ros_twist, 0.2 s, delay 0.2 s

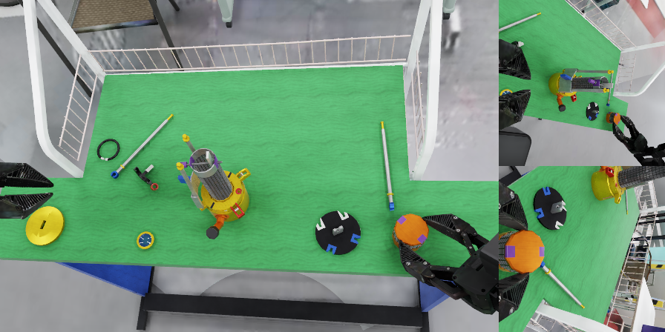R 387 -317 63, 60 62 -50, 72 -69 0, 53. L 365 230 263, 26 -73 -64, -94 -33 0, 15. Camera 160 -200 874, 38 19 -91, 10 -98 -16

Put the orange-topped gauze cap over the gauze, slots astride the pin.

right_twist: {linear: {x: 0.000, y: 0.003, z: 0.008}, angular: {x: 0.00, y: 0.00, z: 0.00}}
right_gripper: {position: 0.011}
left_twist: {linear: {x: 0.000, y: 0.000, z: 0.000}, angular: {x: 0.00, y: 0.00, z: 0.00}}
left_gripper: {position: 0.016}
